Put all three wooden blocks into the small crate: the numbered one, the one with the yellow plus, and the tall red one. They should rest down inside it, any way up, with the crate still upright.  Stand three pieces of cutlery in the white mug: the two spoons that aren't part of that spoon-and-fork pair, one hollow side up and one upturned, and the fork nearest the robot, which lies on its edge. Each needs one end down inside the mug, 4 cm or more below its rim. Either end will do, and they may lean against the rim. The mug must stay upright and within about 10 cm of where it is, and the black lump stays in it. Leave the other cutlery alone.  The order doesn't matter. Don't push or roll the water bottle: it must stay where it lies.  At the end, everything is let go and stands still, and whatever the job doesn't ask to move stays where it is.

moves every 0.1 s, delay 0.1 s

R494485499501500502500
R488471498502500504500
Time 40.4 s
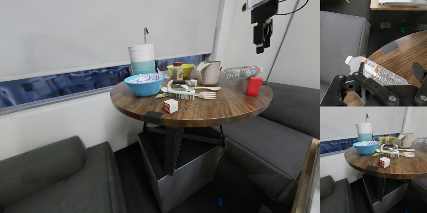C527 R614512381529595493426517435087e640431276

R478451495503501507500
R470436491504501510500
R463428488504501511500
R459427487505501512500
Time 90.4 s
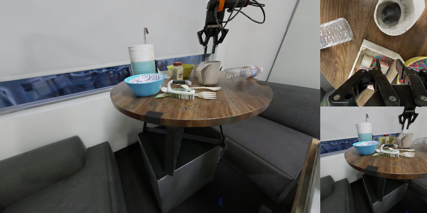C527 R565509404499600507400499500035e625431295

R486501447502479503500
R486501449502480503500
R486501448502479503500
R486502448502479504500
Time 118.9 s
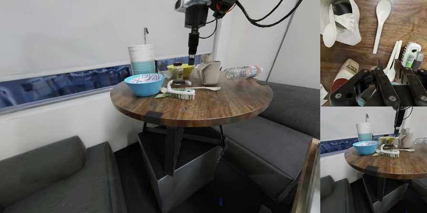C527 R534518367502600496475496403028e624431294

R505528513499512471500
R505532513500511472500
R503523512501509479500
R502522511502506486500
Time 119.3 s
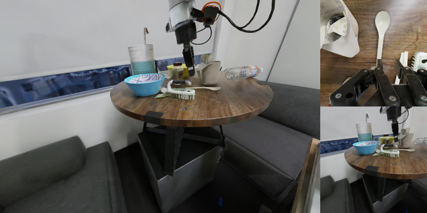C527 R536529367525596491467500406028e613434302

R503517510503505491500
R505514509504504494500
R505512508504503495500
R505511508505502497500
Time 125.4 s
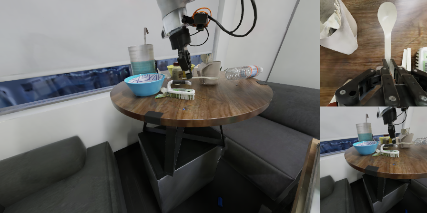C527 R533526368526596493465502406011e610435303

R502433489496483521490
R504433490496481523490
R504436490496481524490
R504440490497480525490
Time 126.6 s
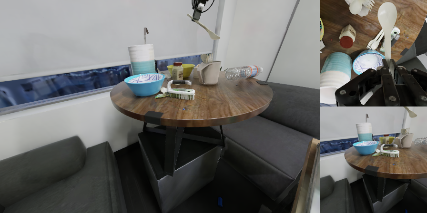C527 R537477371464592483517489402011e636430290

R533463514499479524490
R535472516499479524490
R525480510499483518490
R520496507500483518490
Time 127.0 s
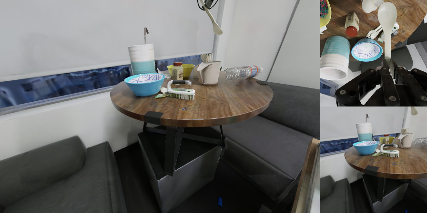C527 R548470378448581475533492406011e640431291

R515509506500481520490
R508510502500484516490
R504521499500487514490
R499527495501489512490
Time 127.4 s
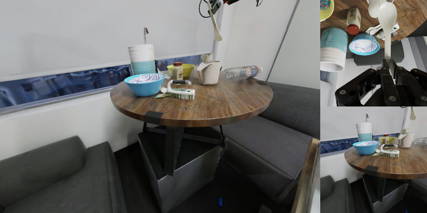C527 R553476382440573468544497410011e640431293

R497524492501490511490
R498528494501493509490
R499531496502495507490
R498520497502496506490
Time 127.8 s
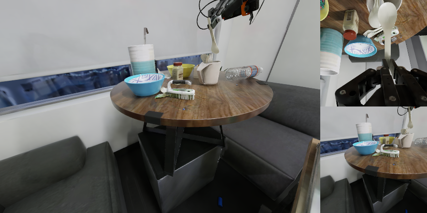C527 R554488381439570464549498413011e639431295

R499520497502497506490
R499517498502497506490
R500513499502497506490
R500512499502497506490
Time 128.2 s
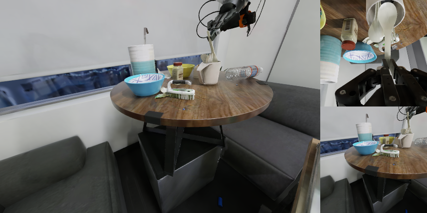C527 R555496381439570463550498413011e638431295

R499509500502497505490
R498508499502497505490
R497505499502497505490
R497502499502497505490
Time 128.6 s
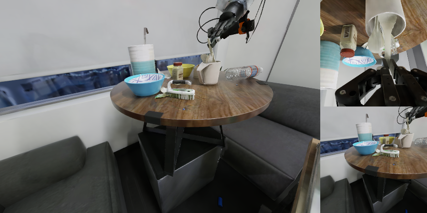C527 R556502381439570463550497413011e638431296

R497501500502498506490
R497500500503498506490
R497500499503498506490
R497500499502497505490
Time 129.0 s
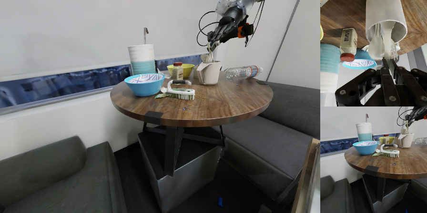C527 R556505382439570463550498413011e637431297

R496497498502497505490
R496494499502497505490
R495492499502498505490
R495491499502498505490
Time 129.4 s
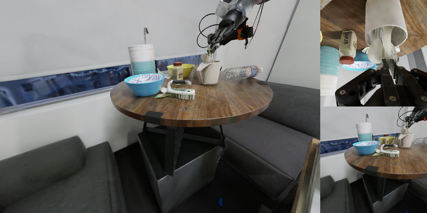C527 R556507382439570463550498413011e637431297

R495490499502498505490
R496490498502498505490
R497492498502498505490
R498493498501498503490
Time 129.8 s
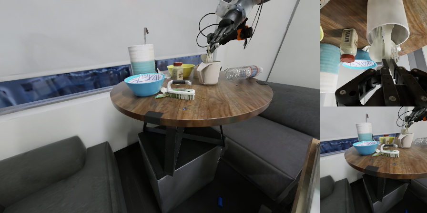C527 R556506382437569463551500414011e637431297

R499495497
R499496496
R500496496
R501497497
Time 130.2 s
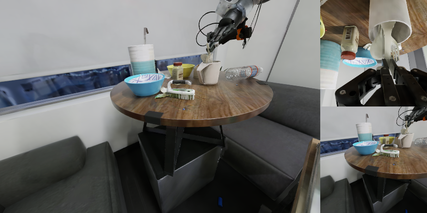C527 R555505382437568463552502414011e637431297

R501498498
hold
hold
hold
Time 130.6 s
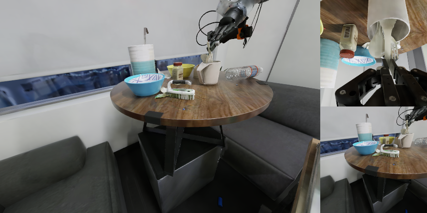C527 R555504381437568463552502415011e637431296

hold
R500501501500500500516
R500501501500500500516
R500501501500500500516
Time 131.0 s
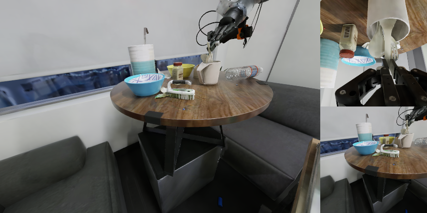C527 R555504381437568463552502415018e637431296

R500501501500500500508
hold
hold
hold
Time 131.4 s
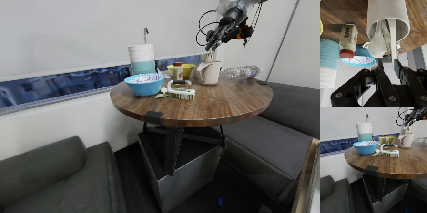C527 R555504381436568463552502415026e637431296

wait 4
R505487504501500499500
R511473507
R513470507505500491500
R513473507508500484500
R511478503511500478540
R508480500512501476540
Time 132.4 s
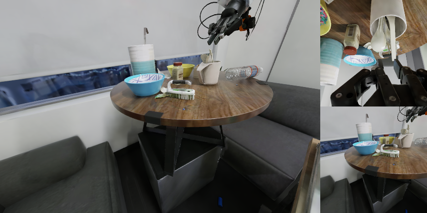C527 R559497384444576467554502416028e638431295

R508482501513501475540
R509483503514502475540
R509483505514502475540
R509482505514502476533
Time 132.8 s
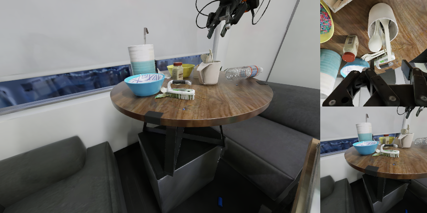C527 R561493384465591477555500417063e638431292

R507486504510502483524
R505490502506502489516
R505494502503503494507
R505496502502503496500
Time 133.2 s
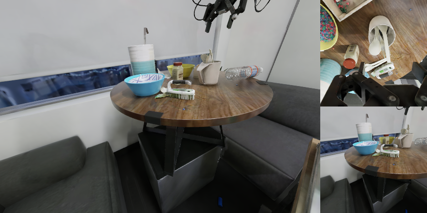C527 R561490384476596484555500417087e637431291

R504496502502502497500
R504496501502502497500
R502496500502502498500
R500496499
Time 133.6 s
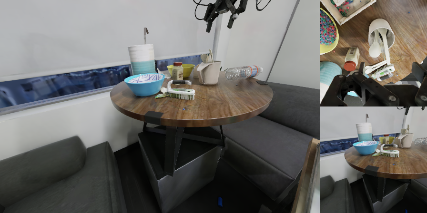C527 R562490385478596485554499416087e637431291

R499497498
R499498498
hold
hold
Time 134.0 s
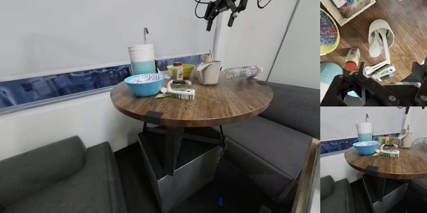C527 R562489385478597486553500415087e637431291

hold
hold
hold
hold
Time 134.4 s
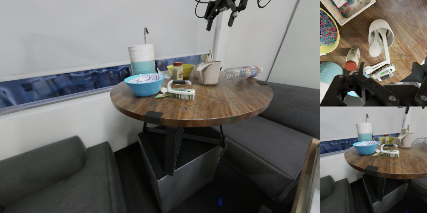C527 R562489385478597486553500415087e637431291

hold
hold
hold
hold
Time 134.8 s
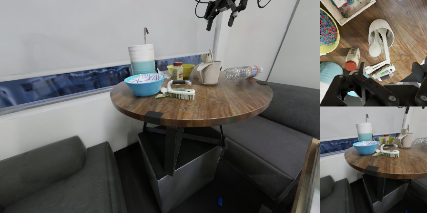C527 R562489385478597486553500415087e637431291

hold
hold
hold
hold
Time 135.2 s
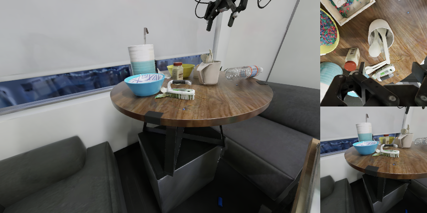C527 R562489385478597486553500415087e637431291

hold
hold
hold
hold
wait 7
done
